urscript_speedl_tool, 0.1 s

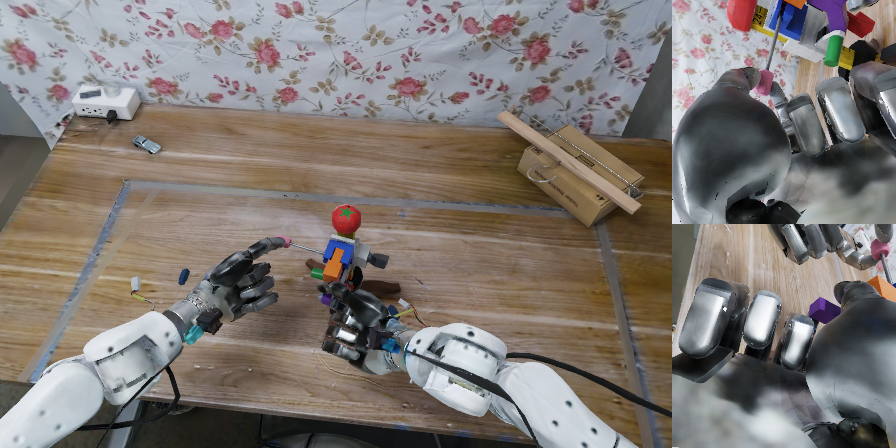R -20 714 403, -66 2 75, 1 -100 4, 20, tips 32 -144 243, 31 -174 243, 29 -143 144, 51 -138 138, 63 -148 117. L -83 675 472, 88 -33 35, 13 87 48, 12, tips -38 158 226, -40 182 227, -14 157 133, 6 159 130, 23 168 117. Camera 891, 0 80 60, 100 0 0

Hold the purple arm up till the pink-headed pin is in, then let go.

speedl(in_tool([0.000, 0.000, 0.000, 0.00, 0.00, 0.00]), a=5) # right
rq_move(202) # right
set_thumb([0.000, 0.000, 0.000]) # right
set_index([0.000, 0.000, 0.000]) # right
set_middle([0.000, 0.000, 0.000]) # right
set_ring([0.000, 0.000, 0.000]) # right
set_little([0.000, 0.000, 0.000]) # right
speedl(in_tool([0.031, -0.001, 0.032, 0.00, 0.00, 0.00]), a=5) # left
rq_move(255) # left
set_thumb([0.000, 0.000, 0.000]) # left
set_index([0.000, 0.000, 0.000]) # left
set_middle([0.000, 0.000, 0.000]) # left
set_ring([0.000, 0.000, 0.000]) # left
set_little([0.000, 0.000, 0.000]) # left
